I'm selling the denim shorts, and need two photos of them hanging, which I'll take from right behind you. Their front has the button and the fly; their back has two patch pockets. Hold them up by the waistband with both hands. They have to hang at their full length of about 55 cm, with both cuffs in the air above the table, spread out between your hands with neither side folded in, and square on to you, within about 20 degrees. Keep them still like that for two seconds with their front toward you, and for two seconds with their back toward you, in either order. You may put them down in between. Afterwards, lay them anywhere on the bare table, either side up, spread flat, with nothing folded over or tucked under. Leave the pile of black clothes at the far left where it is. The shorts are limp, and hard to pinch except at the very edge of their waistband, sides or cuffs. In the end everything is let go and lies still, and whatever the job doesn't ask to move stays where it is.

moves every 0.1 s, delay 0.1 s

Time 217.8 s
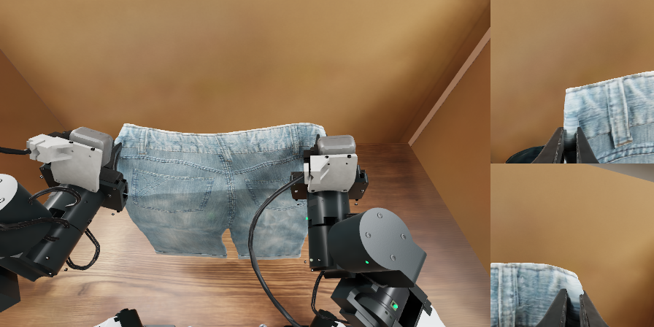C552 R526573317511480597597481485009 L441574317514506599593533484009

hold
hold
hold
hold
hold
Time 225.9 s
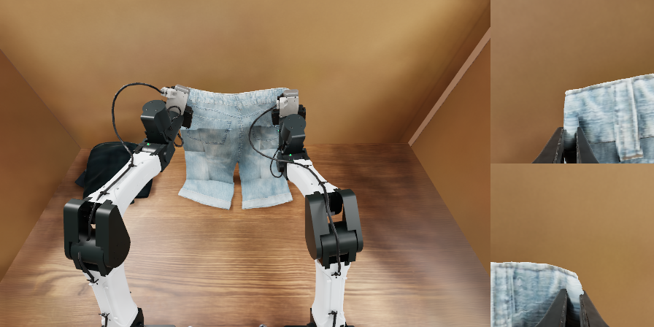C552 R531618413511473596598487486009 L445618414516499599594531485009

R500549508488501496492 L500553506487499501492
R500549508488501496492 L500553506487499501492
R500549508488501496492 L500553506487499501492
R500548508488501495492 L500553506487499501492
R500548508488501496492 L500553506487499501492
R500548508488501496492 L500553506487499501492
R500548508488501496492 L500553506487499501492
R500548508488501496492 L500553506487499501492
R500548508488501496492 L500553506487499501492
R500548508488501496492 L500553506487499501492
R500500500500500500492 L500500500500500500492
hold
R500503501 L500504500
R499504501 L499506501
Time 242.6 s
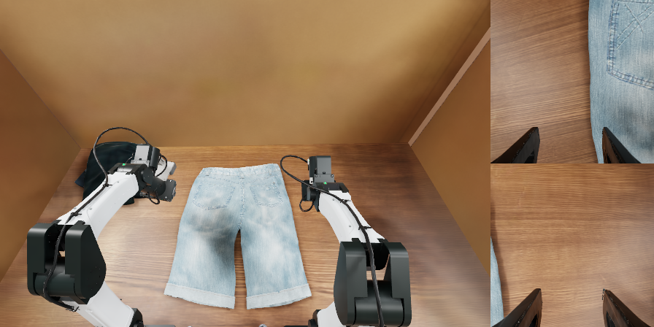C552 R557678358525579557597481483040 L425679359507593537598500481042

R495498476498493501500 L495489480502502501500
R493499479498492501500 L496490483502502501500
R491501480498491501500 L496491485502502501500
R491501480498491501500 L497491484502502501500
R490500482499491501500 L497491486503503501500
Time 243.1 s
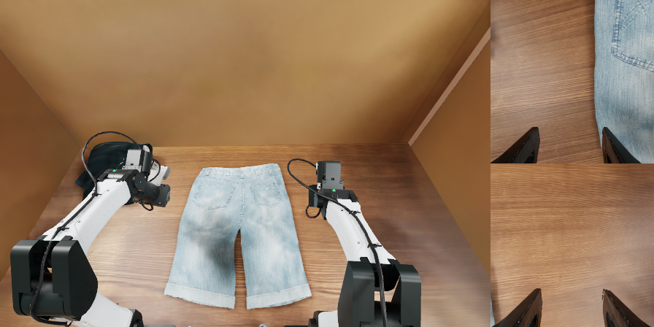C552 R560676352527579556596481479040 L422677354506593537599500483042

R489501483498490501500 L498492486503503502500
R488502484498490501500 L497493487502503502500
R488502484498490501500 L498492487502503502500
R487502485498490501500 L498493488502503502500
R486503487498489501500 L499493490502503501500
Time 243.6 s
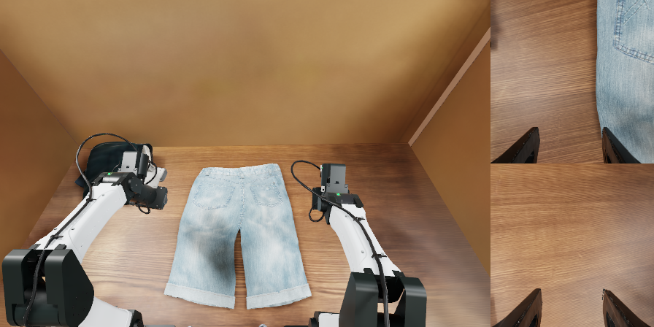C552 R562675349529578555595481477040 L421676351506593537599500484042

R485504490498489501500 L499495492502504501500
R484505490498489501500 L500495493502504501500
R484505491498488501500 L500495494502504502500
R484505491498488501500 L501495494503504502500
R485503495498490501500 L501495494503504502500
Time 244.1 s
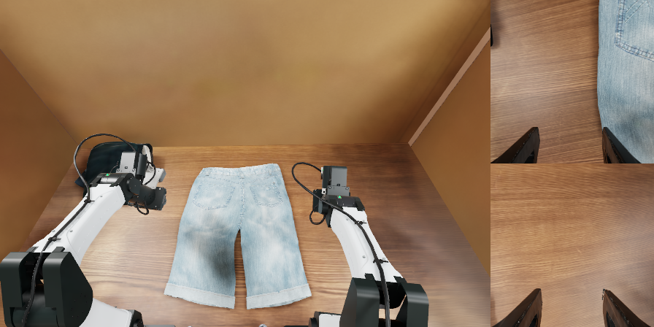C552 R561675347527579556596481480040 L421676350506593537599500484042

R489502497499492501500 L501495496502504501500
R492502498499495500500 L501497499502503501500
R495501499499497500500
R497500501
R498500501
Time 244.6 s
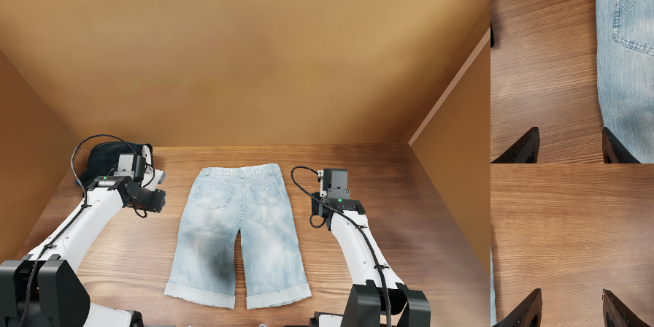C552 R559676346523580556597482486040 L421675348506592538598502481042

hold
hold
hold
hold
hold
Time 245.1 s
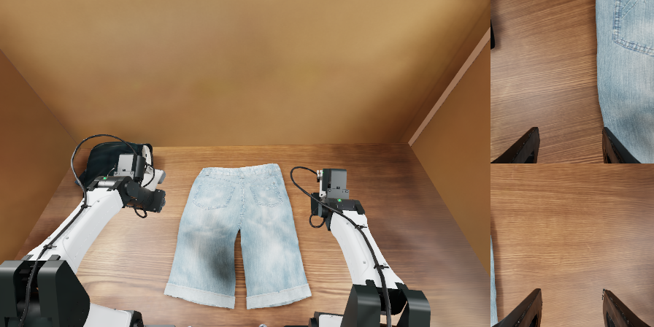C552 R559676346523580556597482486040 L421675349506592539598502481042

hold
hold
hold
hold
hold
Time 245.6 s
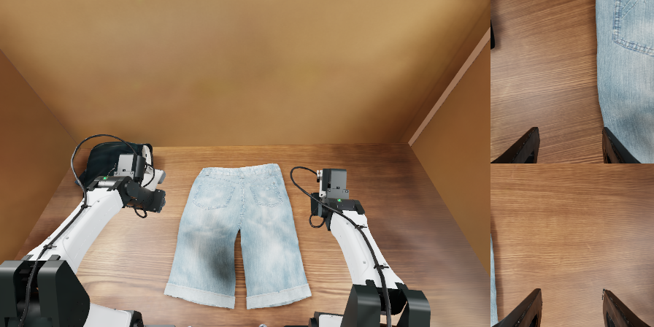C552 R559676346523580556597482486040 L421675349506592539598502481042

hold
hold
hold
hold
hold
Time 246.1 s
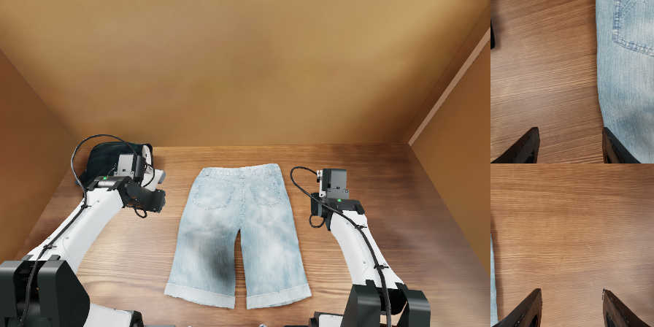C552 R559676346523580556597482486040 L421675349506592539598502481042

done
